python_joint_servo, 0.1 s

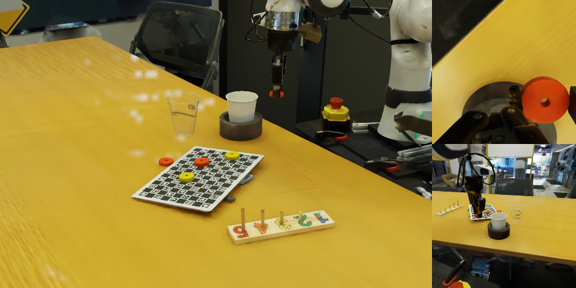R joints -21 -19 9 -160 5 143 14, 369 -82 137, 3 1 -100, 52 85 2, 37. Camera 1057 1198 614, -34 -85 -40, -93 37 0
arm.servo_j([-0.365, -0.338, 0.150, -2.789, 0.091, 2.495, 0.247])
arm.gripper.move(0.037)

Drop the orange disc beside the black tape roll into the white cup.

arm.servo_j([-0.415, -0.216, 0.130, -2.637, 0.026, 2.438, 0.224])
arm.gripper.move(0.000)
